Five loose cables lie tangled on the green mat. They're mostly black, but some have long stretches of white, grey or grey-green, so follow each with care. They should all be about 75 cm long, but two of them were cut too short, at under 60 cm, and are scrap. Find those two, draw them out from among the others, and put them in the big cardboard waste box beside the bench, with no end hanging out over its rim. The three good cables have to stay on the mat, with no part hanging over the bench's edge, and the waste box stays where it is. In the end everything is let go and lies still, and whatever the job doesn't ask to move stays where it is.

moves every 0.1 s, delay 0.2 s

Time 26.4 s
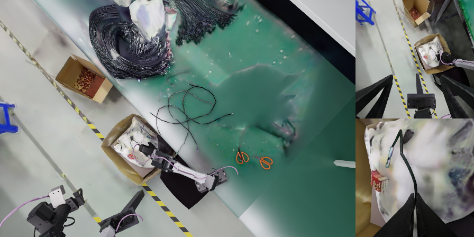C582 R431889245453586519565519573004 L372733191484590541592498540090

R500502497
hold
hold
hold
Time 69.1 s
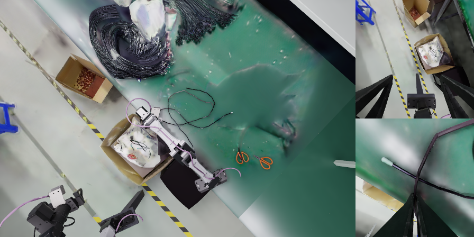C582 R463805286501600509600499491004 L372733191484590541592498540090

R505490506499482498497
R503492504498482498497
R504494502498480498497
R504494501498484499497
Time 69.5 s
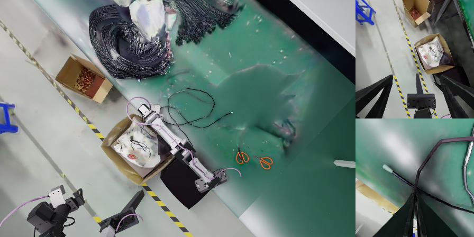C582 R465804289502599510600498503004 L372733191484590541592498540090

R504495501498487499497
R504498500498489499497
R504498499498492499497
R503498499498494499497
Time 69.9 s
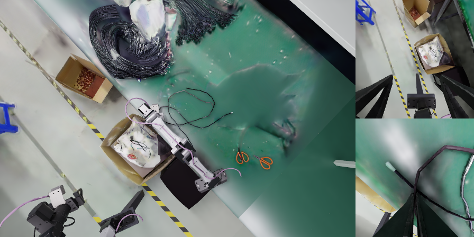C582 R466805290502600510598496519004 L372733191484590541592498540090

R503498499498496500497
R503498499498497500497
R503498499
R503498499
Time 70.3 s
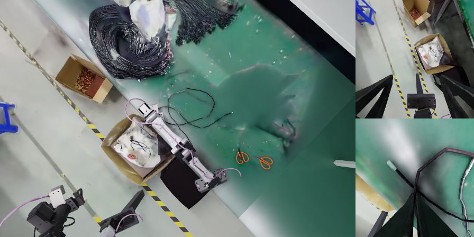C582 R466805290502600510597496523004 L372733191484590541592498540090

R503498499
R503498499
R502498499
R502498499
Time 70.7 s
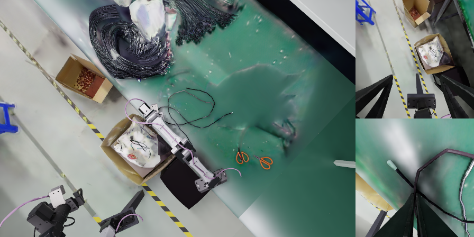C582 R466805290502600509597496525004 L372733191484590541592498540090

R501498500
R501498500
R501498500
R501498499
